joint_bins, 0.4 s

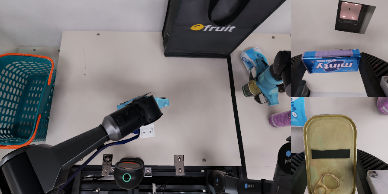R joints -17 101 -76 -14 64 73, 334 -432 237, 5 -25 -97, -99 -14 -1, 53. L joints -57 107 -83 16 65 111, 274 -1 236, 28 5 -96, -15 99 0, 78. Camera 126 -8 860, 26 -1 -96, 1 -100 1

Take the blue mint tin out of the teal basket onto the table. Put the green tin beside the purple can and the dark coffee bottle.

109 139 131 124 115 139 32 111 150 112 130 121 128 103
